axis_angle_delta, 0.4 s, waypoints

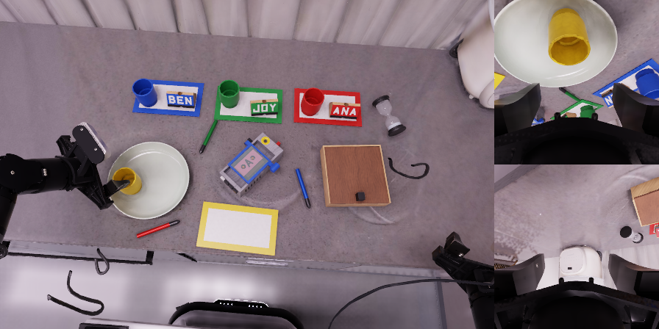R 223 -429 192, 67 -38 -64, 49 87 0, 84. L 365 267 133, 41 -32 -85, 76 64 12, 79. Camera 152 -26 762, 35 1 -94, 5 -100 1

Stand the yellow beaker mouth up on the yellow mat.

right position: 0.1 0.1 0.0; rotation: 0.32 -0.73 -0.60 0.1; gripper: 8.6
left position: -1.3 0.9 -2.8; rotation: -0.48 0.84 -0.26 6.5; gripper: 8.0
